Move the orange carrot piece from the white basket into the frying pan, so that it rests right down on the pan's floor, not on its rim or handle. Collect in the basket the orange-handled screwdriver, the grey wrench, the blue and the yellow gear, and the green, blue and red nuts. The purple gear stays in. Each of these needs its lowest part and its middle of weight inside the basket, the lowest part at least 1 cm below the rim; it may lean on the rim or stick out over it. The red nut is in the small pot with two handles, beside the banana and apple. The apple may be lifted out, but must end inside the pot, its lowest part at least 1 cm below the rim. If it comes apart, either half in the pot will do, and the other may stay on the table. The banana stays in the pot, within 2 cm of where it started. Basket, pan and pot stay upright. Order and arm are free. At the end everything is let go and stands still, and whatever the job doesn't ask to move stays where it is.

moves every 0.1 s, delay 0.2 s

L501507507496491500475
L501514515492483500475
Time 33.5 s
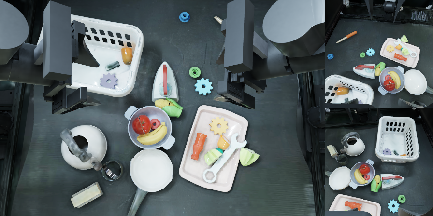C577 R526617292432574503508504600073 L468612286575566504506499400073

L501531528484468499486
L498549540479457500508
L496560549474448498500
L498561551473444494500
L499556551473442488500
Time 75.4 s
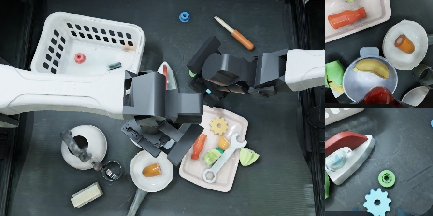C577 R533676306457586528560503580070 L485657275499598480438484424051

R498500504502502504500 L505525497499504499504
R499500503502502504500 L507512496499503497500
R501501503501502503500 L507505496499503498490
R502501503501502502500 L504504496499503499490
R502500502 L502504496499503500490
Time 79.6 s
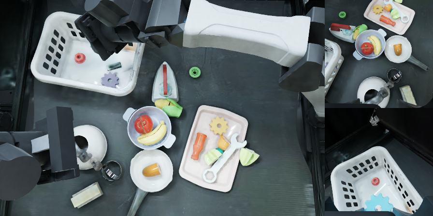C577 R461643326431565532557522579049 L452631257554584508517499401067

R490564512510521496490 L503496503500497497500
R495559507509519496490 L503496503500497497500
R497544505507515498490 L502497502500498498500
R499533506506512499490 L501498501
R498519506504508500490
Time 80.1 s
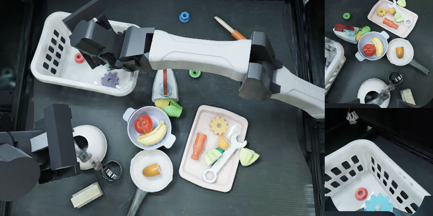C577 R454666331443563553574509567049 L452630257556582511520499402067

R496509505503505502490
R495506501502502502490
R496508499
R497509498
R498510498
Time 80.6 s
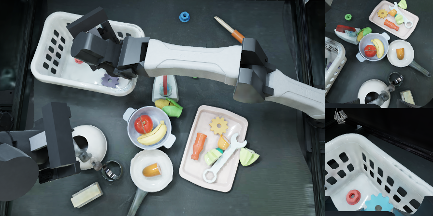C577 R454670333448560561579507561049 L453630258556582512522499402067

R498511497
R499511497
R500511497
R501508499
R501504500
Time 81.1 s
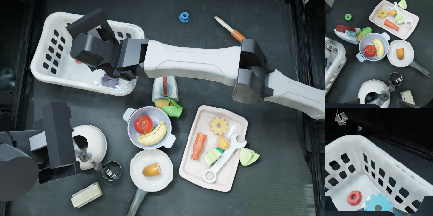C577 R453671333448559561579507561049 L453630258556582512522499402067

R501502501
hold
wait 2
R501501501499500500520 L500500500500500500489
R500500501499500500520 L500500500500500500489
R500500501500500500519
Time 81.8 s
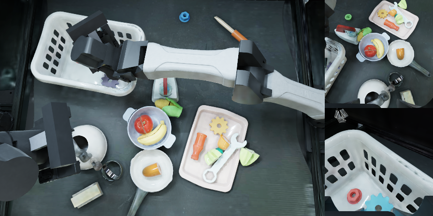C577 R453672332448560561579506561049 L453630258556582512522499402063

hold
hold
hold
hold
R496482494496493502500
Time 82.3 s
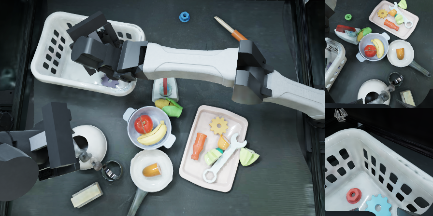C577 R453673332448560561579506561069 L453630258556582512522499402056

R493466488492487504500
R493432478488475509500
R494396473487466514500
R509374472489458518500
R520367472491453521500
R543397466497449516500
